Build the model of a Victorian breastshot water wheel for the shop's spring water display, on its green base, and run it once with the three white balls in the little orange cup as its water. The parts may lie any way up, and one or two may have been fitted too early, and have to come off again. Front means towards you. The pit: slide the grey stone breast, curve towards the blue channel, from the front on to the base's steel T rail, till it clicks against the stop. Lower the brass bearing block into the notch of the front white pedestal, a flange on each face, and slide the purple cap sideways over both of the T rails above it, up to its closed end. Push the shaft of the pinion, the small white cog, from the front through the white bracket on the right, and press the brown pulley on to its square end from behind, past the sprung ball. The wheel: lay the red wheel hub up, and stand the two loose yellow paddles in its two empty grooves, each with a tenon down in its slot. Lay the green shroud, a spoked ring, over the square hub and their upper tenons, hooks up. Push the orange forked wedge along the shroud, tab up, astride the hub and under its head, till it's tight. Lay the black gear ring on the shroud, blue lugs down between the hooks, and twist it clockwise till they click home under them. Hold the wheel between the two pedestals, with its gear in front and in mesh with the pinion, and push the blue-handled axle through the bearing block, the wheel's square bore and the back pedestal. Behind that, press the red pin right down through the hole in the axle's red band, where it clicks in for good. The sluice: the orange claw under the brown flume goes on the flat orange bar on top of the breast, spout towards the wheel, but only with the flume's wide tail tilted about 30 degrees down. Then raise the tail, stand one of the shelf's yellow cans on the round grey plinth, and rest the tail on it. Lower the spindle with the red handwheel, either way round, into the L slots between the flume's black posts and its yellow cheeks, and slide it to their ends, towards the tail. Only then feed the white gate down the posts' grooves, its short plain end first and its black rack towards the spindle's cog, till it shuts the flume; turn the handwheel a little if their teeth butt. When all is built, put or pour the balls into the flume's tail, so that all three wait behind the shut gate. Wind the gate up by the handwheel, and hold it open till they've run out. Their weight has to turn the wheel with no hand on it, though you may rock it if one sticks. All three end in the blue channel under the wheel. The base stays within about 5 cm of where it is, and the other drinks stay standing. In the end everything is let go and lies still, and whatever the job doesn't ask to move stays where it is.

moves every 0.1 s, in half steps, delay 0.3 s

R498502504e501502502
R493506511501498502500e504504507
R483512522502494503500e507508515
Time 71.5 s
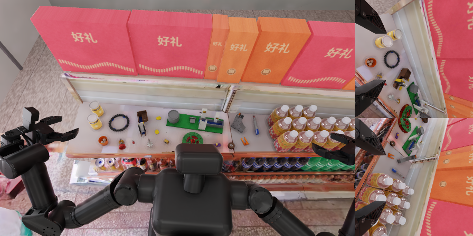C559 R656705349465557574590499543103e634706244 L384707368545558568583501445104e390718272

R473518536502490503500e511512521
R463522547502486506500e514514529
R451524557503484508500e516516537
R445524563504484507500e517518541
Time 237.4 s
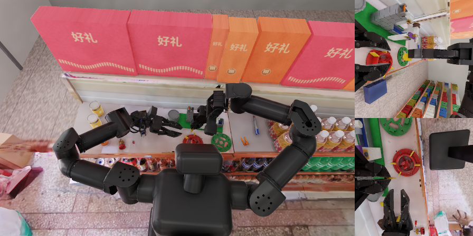C559 R523738380464593505407464509004e618669338 L508748379593536491490501401032e390703325

L503496501
L503496501
L500496500
L500496500
L503496501
L503496501
L500496500
L500496500
L503496501
L503496501
L500496500
L502496499
L503496501
L501496502
L501496502
L501496502
L500496500
L500496500
L502496499
L502496499
L501498502
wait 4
R499500498499502498497e497496499
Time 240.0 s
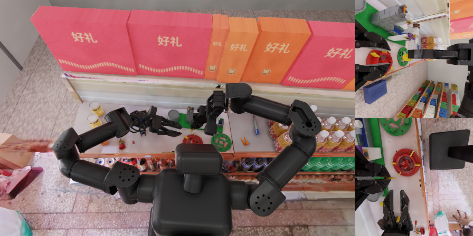C559 R523738380464593505407464509003e618669338 L508748379593536491490501401032e390703325

R493498497496510500497e496490498
R488496496489522502497e495480496
R488498496485532502497e491470494
R494502499483538499497e487464491
R507510500482546495497e485460488
R520518502482550490497e484456486
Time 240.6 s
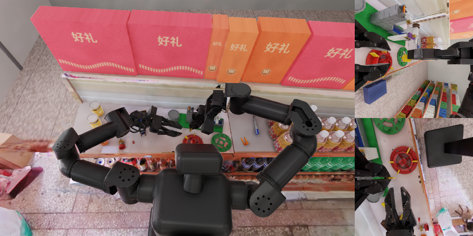C559 R521737380463593503410463523003e617666338 L508748379593536491490501401032e390703325

R538524500481550486497e485456484
R551526499485552484497e486458481
R559528496487548482497e487462480
R560524493488540481497e489468483
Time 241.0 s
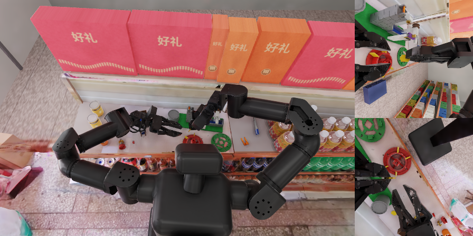C559 R522739380467594502423472557003e615658335 L508748379593536491490501401032e390703325

R553520495492532484497e491476486
R535512495496518490497e495484489
R515506498500506496497e498492494
R504502500
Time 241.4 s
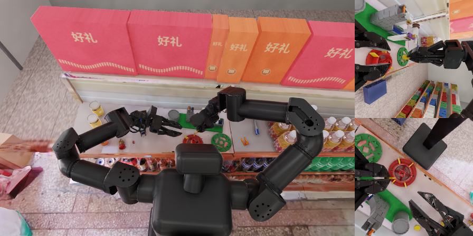C559 R533744379479598501444487582003e612651332 L508748379593536491490501401032e390703325

hold
hold
hold
R500520500498508497497e483496511
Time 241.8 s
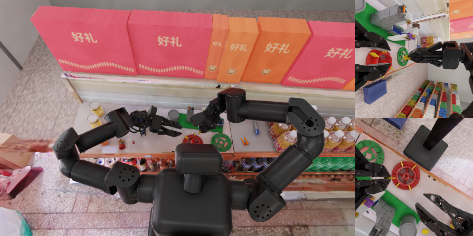C559 R536745378482598501448489585003e610649332 L508748379593536491490501401032e390703325

R506560501494528483497e443488534
R524588497494538468497e408488549
R528576492495528470497e421492540
R517536494498510485497e462498519
R506508501
hold
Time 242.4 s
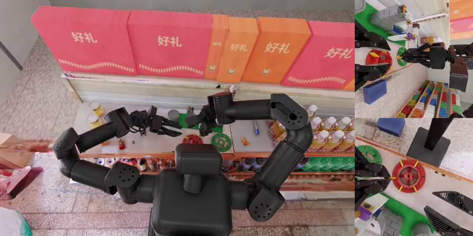C559 R538757378496600501465498594003e601647337 L508748379593536491490501401032e390703325

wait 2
R501504502
R500508500
R499510498
R499510498
R501510497
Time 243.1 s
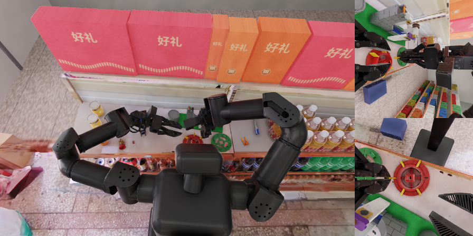C559 R540760377500600500467500594003e596647339 L508748379593536491490501401032e390703325

R501510497
R502510499
R501510497
R499510498
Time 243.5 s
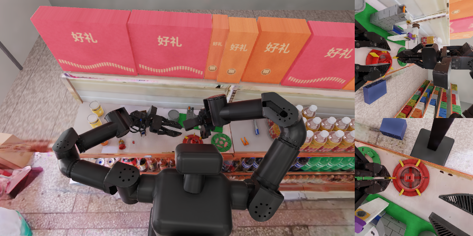C559 R539761377500600500467499594003e596648340 L508748379593536491490501401032e390703325

R499510498
R499510498
R500510500
R500510500
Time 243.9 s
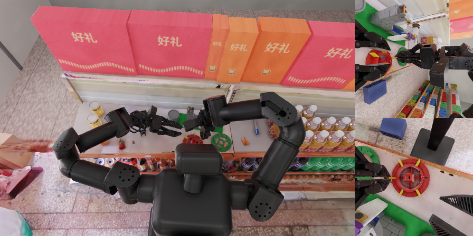C559 R539763377500600500467500594003e596649341 L508748379593536491490501401032e390703325

R502510499
R502508499
R500510500e505514508
R500510500e506516510
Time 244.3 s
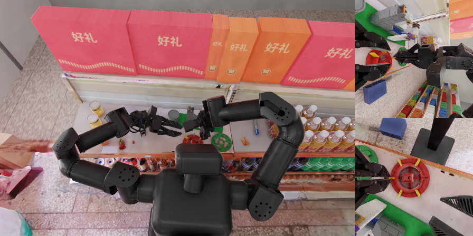C559 R539764377500600500467500594003e595650342 L508748379593536491490501401032e390703325

R496510498
R496508498
R499508498
R499508498
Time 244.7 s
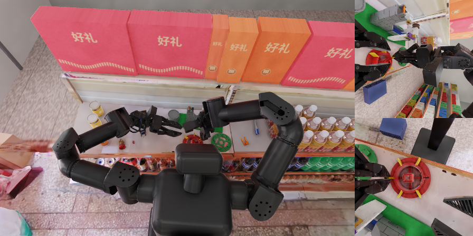C559 R539766377500600500467500594003e596652343 L508748379593536491490501401032e390703325

R499508498
R499510498
R500506500
R500500500
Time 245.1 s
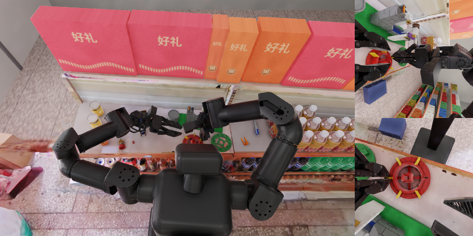C559 R539768377500600500467500594003e596653343 L508748379593536491490501401032e390703325

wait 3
R500500500500500500514
R500500500500500500510
R500500500500500500507
hold
hold
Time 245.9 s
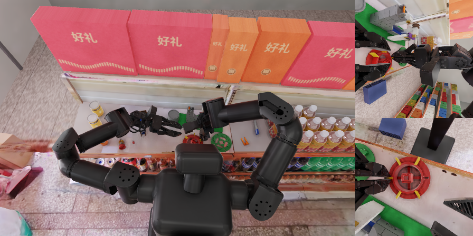C559 R539768377500600500467500594008e596653343 L508748379593536491490501401032e390703325

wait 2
R500476500
R500452500
R496462505
R497486502
hold
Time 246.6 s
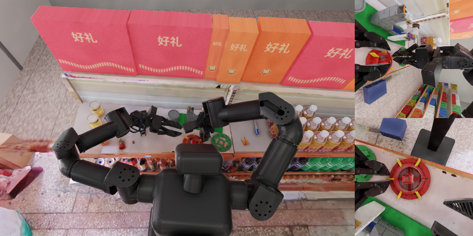C559 R540765377500600499467501594012e596652343 L508748379593536491490501401032e390703325

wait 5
L502504499499500503500e502498503
L505514504496502509500e508494516
L507528507494506520500e517488534
L506538513491506531500e524476549
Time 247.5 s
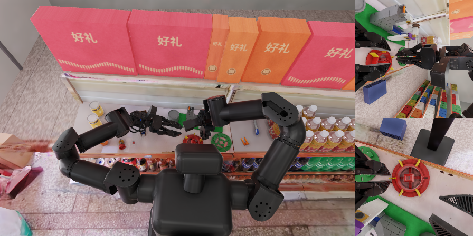C559 R539762377500600500467500594012e597650341 L508748379593536491490501400032e391702326

L497542518491506539500e531462556
L482540523492504548500e536446560
L459536533495500555500e541432557
L440522540499498558500e544420550
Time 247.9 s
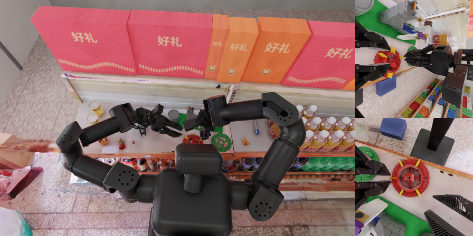C559 R539762377500600500467500594012e597650341 L508756381584552486488492401032e394699332

L420508546500494557500e543412539
L411490547502490556500e541412524
L410478545505486549500e535420514
L428472536506488536500e527436505
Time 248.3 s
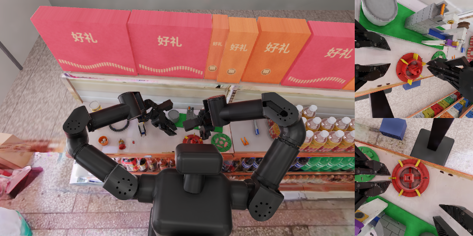C559 R539762377500600500467500594012e597650341 L498765387558580483495482402032e402686343

L453480523504492521500e516460499
L482488509501498509500e507484500
L496498500
hold
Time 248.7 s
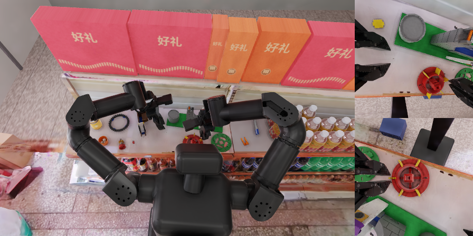C559 R539762377500600500467500594012e597650341 L481762394532594488509485402032e408672346

L496502500
L497502502
L497502502
L496502500
